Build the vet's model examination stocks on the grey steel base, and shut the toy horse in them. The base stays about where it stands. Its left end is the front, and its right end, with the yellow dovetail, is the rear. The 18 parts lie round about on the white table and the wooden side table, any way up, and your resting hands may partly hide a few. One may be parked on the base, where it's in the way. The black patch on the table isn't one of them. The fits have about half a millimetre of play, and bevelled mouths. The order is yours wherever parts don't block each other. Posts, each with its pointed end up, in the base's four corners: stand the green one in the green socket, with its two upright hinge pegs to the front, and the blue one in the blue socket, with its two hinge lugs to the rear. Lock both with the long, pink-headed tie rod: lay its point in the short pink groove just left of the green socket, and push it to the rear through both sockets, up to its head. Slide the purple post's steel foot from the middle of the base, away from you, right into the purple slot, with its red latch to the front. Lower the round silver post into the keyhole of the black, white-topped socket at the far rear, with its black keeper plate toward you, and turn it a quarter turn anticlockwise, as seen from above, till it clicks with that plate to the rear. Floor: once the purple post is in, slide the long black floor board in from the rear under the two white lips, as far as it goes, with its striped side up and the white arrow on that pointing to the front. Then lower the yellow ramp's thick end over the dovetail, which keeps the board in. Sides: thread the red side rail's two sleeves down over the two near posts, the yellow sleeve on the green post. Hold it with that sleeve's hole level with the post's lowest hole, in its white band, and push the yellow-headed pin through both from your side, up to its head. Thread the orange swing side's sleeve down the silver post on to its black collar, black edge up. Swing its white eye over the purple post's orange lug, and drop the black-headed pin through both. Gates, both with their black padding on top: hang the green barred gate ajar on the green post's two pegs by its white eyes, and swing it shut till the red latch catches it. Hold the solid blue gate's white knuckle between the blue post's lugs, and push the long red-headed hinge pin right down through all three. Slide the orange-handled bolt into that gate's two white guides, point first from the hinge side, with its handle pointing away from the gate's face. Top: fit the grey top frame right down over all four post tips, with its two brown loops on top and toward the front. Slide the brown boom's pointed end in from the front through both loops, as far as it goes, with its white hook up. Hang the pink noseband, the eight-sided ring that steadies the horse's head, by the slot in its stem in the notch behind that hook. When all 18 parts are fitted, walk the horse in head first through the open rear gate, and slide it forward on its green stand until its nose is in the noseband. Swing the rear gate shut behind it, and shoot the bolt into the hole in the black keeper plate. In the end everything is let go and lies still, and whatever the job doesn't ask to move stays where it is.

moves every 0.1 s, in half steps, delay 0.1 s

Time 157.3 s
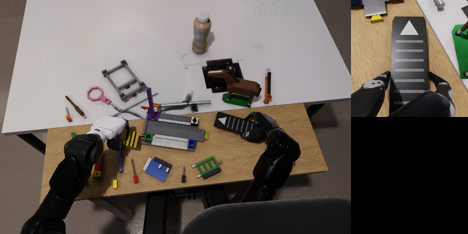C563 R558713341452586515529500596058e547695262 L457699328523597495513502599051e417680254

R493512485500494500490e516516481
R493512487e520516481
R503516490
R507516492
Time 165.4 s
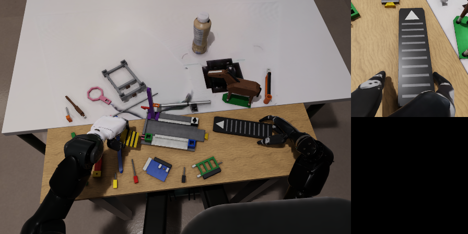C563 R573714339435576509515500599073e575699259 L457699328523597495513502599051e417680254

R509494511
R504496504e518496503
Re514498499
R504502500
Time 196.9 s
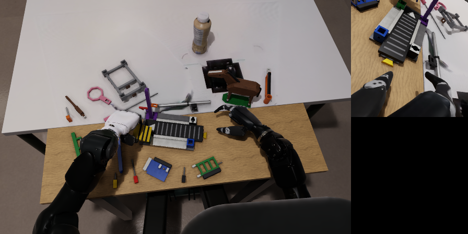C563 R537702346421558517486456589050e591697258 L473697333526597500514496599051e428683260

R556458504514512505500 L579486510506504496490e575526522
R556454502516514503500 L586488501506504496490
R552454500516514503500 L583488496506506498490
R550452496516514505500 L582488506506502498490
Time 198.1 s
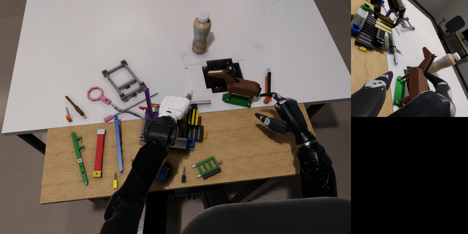C563 R564671343425536556515428567050e598699246 L512693345529596507512489599051e469686270

R539448485517514507500 L570516499494502498490
R539446483517514507500 L562536483490502501490e561502485
R539448483517514507500 L556542476490502503490e560506479
R541450483517514507500 L545552463488502501490
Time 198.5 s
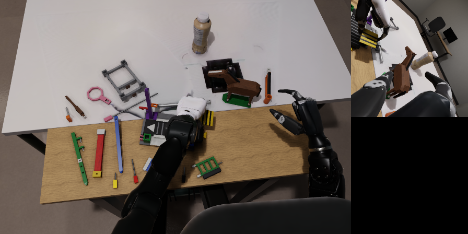C563 R572660340430526566524421556050e599699244 L523699342527596502513495599051e478686268

R543452483518512505500 L525558458488502503490
R543452483518512505500 L514564455486500505490
R545452483518512503500 L506540472492500503490
R547452484520512502500 L505516486
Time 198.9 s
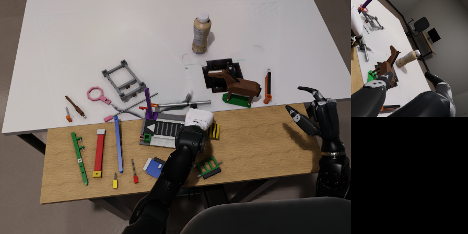C563 R580651337434515574531416544050e600699242 L525709336525597495513502599051e482688264

R545456483518510499500 L502502496e517502491
R529474490510506501500 Le517500491
R525478492508506501500 L508500497
R523476492510506501500 L504498498
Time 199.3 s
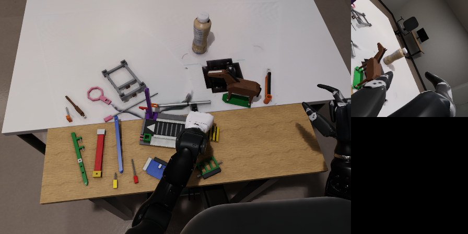C563 R585646335437510577532413537050e601699241 L525708336525597495513501599051e483689263

R525476492510506499500
R519482493506504498500
R516484495506504500500
R514486495506502500500
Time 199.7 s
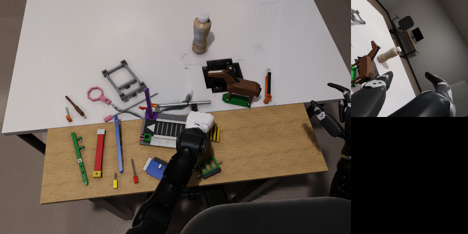C563 R589642334440506579533411532050e603698241 L526708336525597496513501599051e484689263

R512488495
R514488497504504500500
R514490497504504500500
R512492497
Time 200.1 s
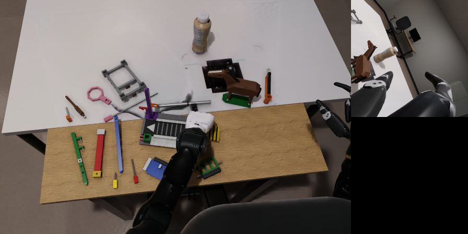C563 R591640333440504580533410529050e604698241 L526708336525597496513501599051e484689263

R506496498
hold
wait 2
L500508498498498500490
L500514498
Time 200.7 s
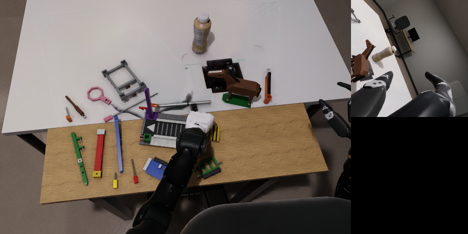C563 R592639333441503580533410528050e604698241 L526708336525597496513501599051e484689262

L500510498
L500512500498498498490
L500514500498496496490
L500512500
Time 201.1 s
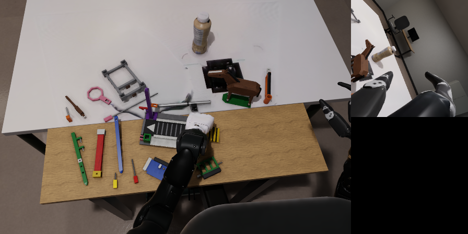C563 R592639333441503580533410528050e604698241 L525711336526597495512502599051e484689262

L500506498
hold
hold
hold
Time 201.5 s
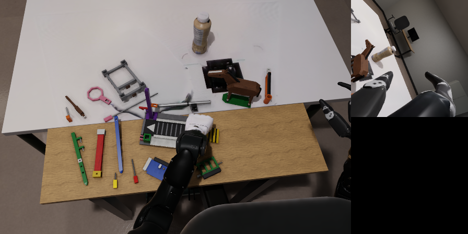C563 R592639333441503580533410528050e604698241 L525711336526596494511503599051e484690261

hold
L502502502
L502502502500500496490
L502504502
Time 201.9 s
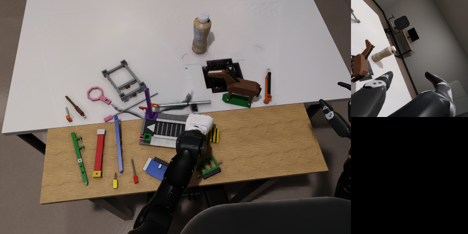C563 R592639333441503580533410528050e604698241 L526711336528596495511502599051e484690261

L500506502
L500508500
L500508500
L500508500
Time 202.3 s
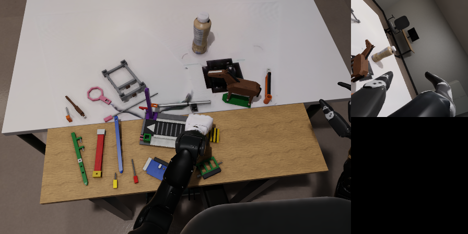C563 R592639333441503580533410528050e604698241 L526712336528596495511502599051e484690261

L500506500
L500506500
L500506500
L500508500
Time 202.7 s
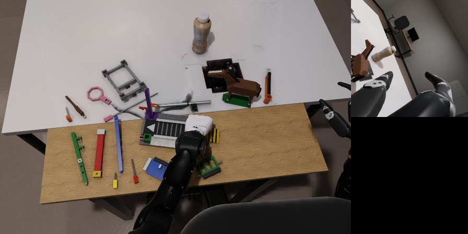C563 R592639333441503580533410528050e604698241 L526713336528596495511502599051e484690260

L500508500
L500500500
hold
L498500498
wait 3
L498502500
L500504500
L500508498
L500510498
L500508498
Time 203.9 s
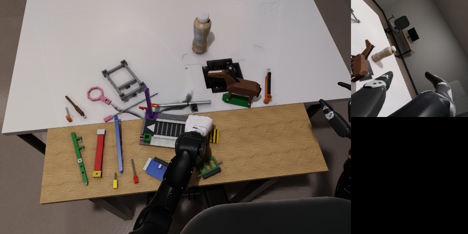C563 R592639333441503580533410528050e604698241 L526714336529596495511502599051e484690260

L500508498
L500506498
L500506498
L500504498
L500504498
L500504498
L500504498
L500500500
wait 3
L500500500500500500525
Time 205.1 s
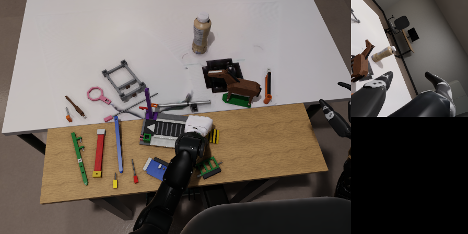C563 R592639333441503580533410528050e604698241 L526714336529596495511502599051e484691260

L500500500500500500525
L500500500500500500521
L498500500500500500505
hold
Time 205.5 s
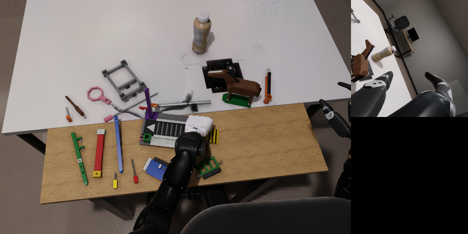C563 R592639333441503580533410528050e604698241 L526714336529596495511502599066e484690260

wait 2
L496484502
L494470502
L492460505
L491454507
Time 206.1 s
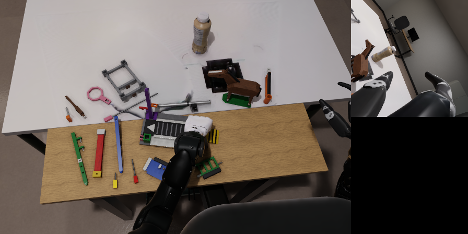C563 R592639333441503580533410528050e604698241 L525710335528596493512504599066e484690261

L493470508
L497486508
L498494506
L498496504
